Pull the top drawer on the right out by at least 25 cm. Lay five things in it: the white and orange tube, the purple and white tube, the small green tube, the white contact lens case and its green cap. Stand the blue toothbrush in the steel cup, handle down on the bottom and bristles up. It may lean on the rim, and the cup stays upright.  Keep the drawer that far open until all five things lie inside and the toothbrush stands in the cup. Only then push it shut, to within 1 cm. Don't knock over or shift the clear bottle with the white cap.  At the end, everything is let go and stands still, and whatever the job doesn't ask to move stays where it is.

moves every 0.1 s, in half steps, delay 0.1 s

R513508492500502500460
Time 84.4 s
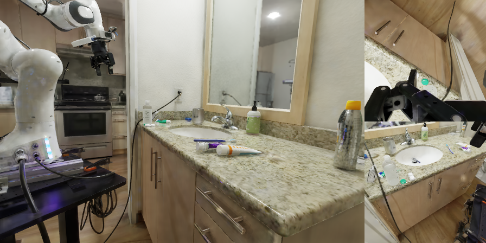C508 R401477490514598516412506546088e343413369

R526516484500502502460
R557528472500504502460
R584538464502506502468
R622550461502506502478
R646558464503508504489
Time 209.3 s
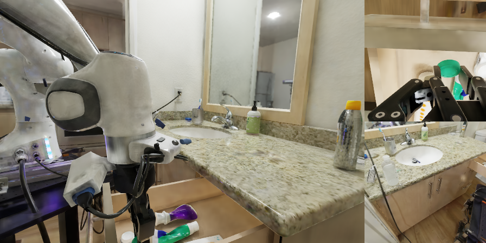C508 R485573330507600503454501589031e399429353

R511542490496506503490
R511524488
R509512491
R507508491
R507508493
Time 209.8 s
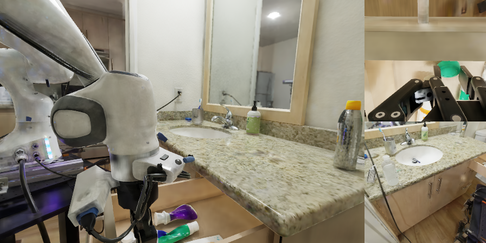C508 R486579330506600502457501590031e403434352

R505508495
R506508497
R504506499
R502504500
hold
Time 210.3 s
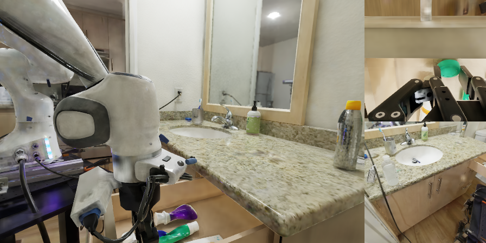C508 R487580329506600501457502590031e404434352

hold
hold
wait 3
R500500500502500500514
R500500500502500500513
R500500500502500500513
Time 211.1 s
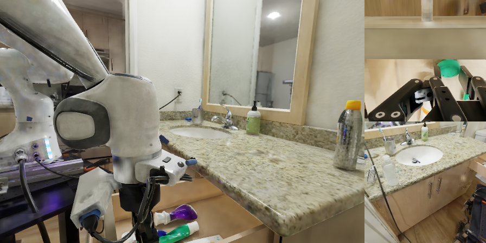C508 R487580329506600501458502591034e404434352

R500500502502500500506
hold
hold
hold
hold
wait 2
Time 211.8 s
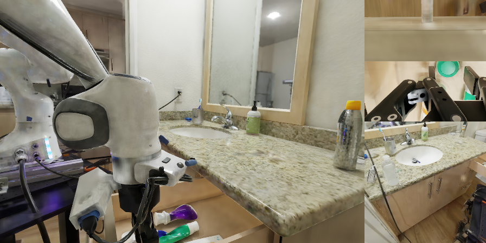C508 R487580329506600501458501591044e404435352

hold
R498482500
R498466502
R492430501
R486400502
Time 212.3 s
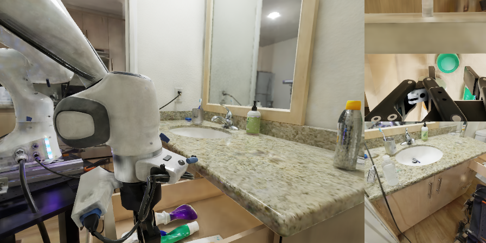C508 R488579329508600502458501591044e402433352

R464362499498498502500
R443340498
R414348492499496504500
R391368487499496504500
R376414481
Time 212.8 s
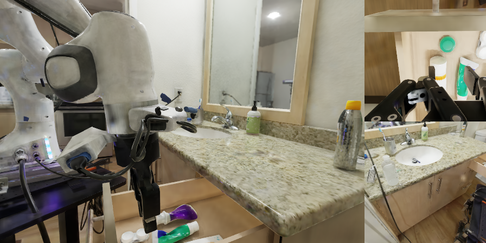C508 R487556326511599503458502591044e393422357

R370454477501498504500
R367508472503498504500
R372544467504498501500
R393572468
R413588471503498495500
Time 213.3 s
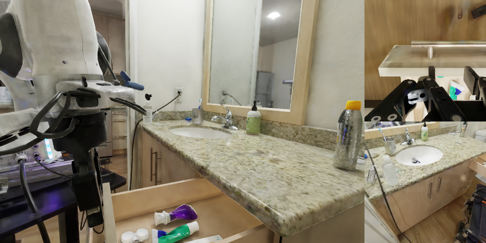C508 R466551318510599505458500591044e382414362

R447600483
R473604494
R492590501
R505572503
R510542499
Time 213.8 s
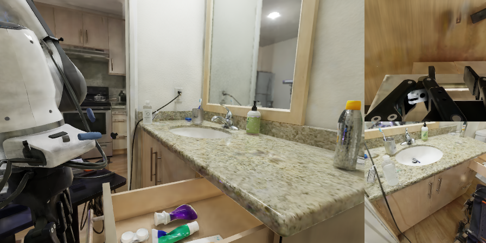C508 R457568316513599508457498590044e381421354

R507518491
R502506488
R498500488494500501500
R497502490
R495502493
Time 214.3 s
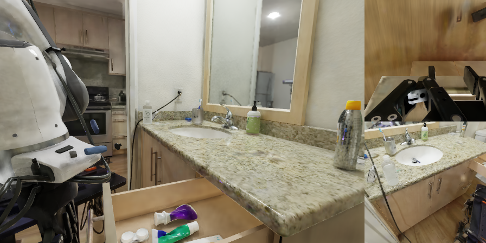C508 R459572316513599508456498590044e382424351

R495502495
R497500496
hold
hold
R498496500
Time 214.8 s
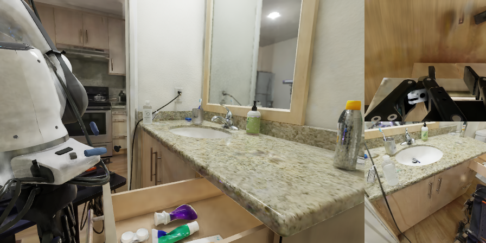C508 R458572315513599507456500590044e383424351

R498496498
R496496499
R498496500
R498496500
hold
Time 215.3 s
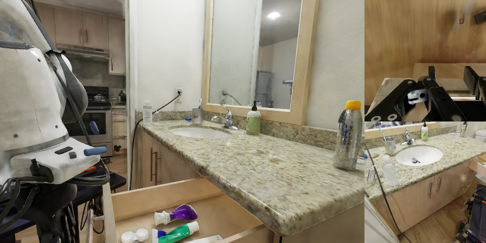C508 R458572315513599506457500590044e383424352

R498500502
R497500505
R497500505
R512502513502500500500
R527502521504500497500
R557502533505500491500
R581502543508502487500
R615504555511502478500
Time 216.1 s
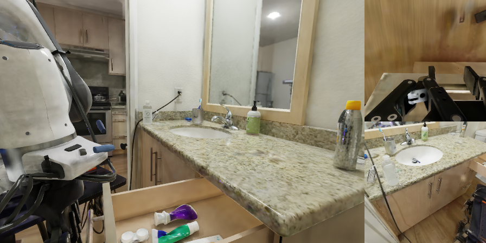C508 R461572317513599506456500590044e385424352

R645506569516502472500
R674508579519502465500
R689510585521502461500
R695510586523502459500
R693510585523502459500
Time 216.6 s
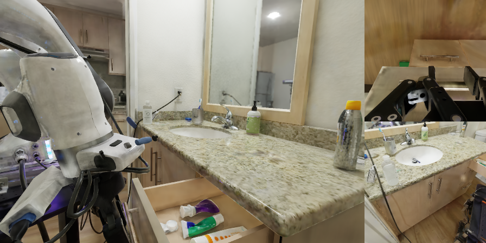C508 R481572327526596511456501590044e390430349

R691508581523502461500
R688508575523502461500
R677506569521502463500
R668504560521502465500
R640504548516502472500
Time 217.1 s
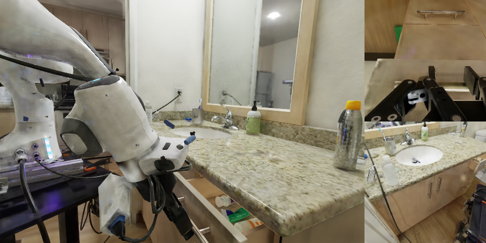C508 R509573342543588521456501590044e398442344

R617502532513502476500
R592500520508502483500
R574498510506502487500
R555496503505502489500
R542494496503502492500
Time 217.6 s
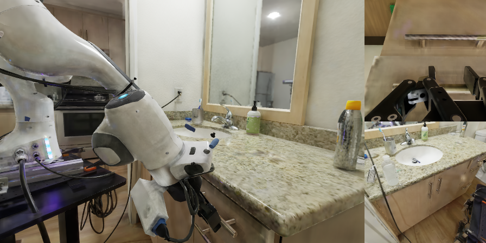C508 R523574349550583525456500590044e404451343

R533494493503502492500
R529494492503502492500
R529494490503504492500
R529494490503504492500
R527494492503502492500
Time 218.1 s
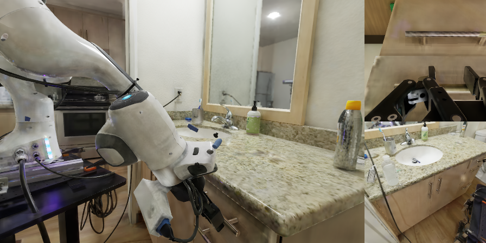C508 R525574349550583525457500590044e405452343

R522494497503500494500
R516494500
R508496501
R502496502
hold
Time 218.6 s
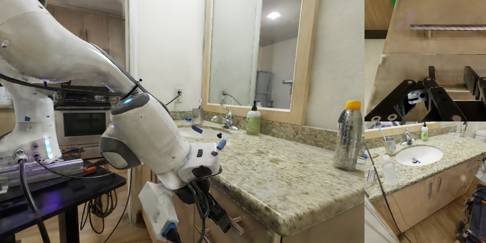C508 R528574348553581525457500590044e405455343

R496496501
R496496501
R496496501
R496498501
R496498503
R496500503
R494500503
R494500503
R481496496
R468492490
R443474480500500502540
R421462470498500502540
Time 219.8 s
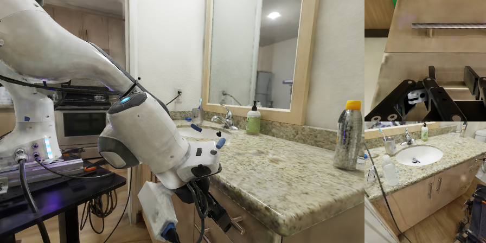C508 R528572347554580526457500590046e403454342

R405436467499498504540
R394418466497498506530
R399414473497496508521
R405420481495496511511
R420444491495496511500
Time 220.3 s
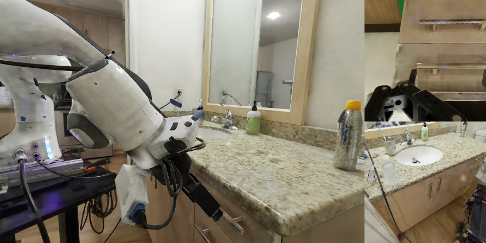C508 R518557340557578526459500591087e389446339

R433464497495496511500
R448490503495496511500
R460504503497498510500
R468512502497498510500
R472514500497498508500
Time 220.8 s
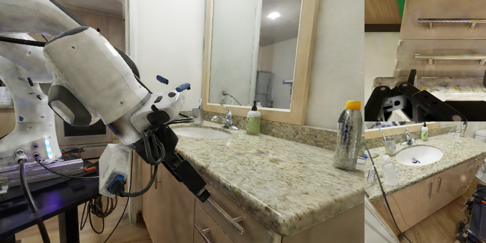C508 R512549339556578526458500591088e382439341

R471514498497498508500
R473514496497500508500
R475512493497500508500
R481510493497500506500
R487508494
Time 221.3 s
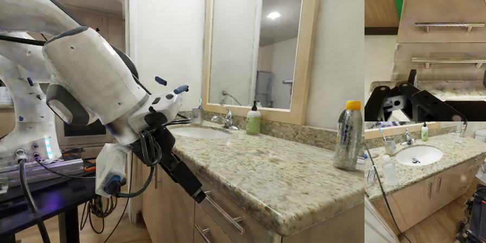C508 R510550340554580526457499590088e381438342

R494504497
hold
R502502502
R504502501
R506502501
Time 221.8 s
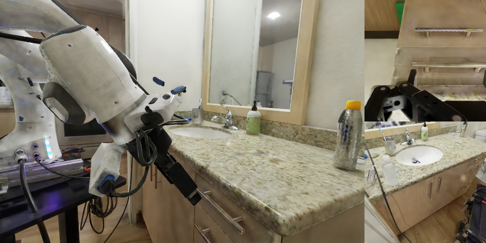C508 R508551339553581526457500590088e381436343

R506502501
R506502501
R506500499
R506500499
R504500497
R504500497
R504500497
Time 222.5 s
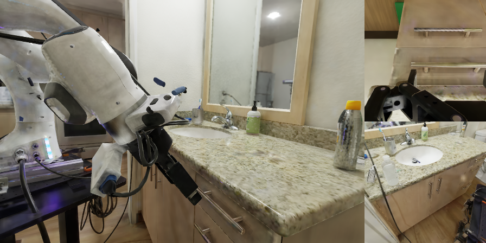C508 R508551340553581526457499590088e382436343

R504500497
R504500497
R504500497
R504500497
R504500499
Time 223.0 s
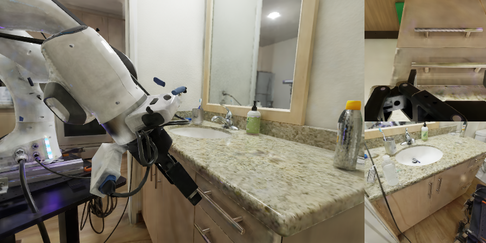C508 R508551339553581526457500590088e382436343

hold
hold
hold
hold
hold
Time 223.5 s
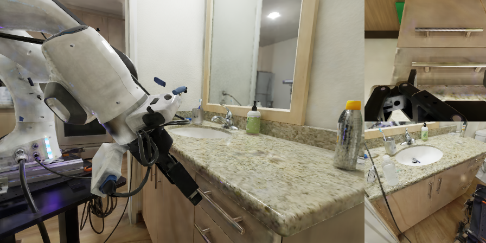C508 R509551339553581526457500590088e382436343

done
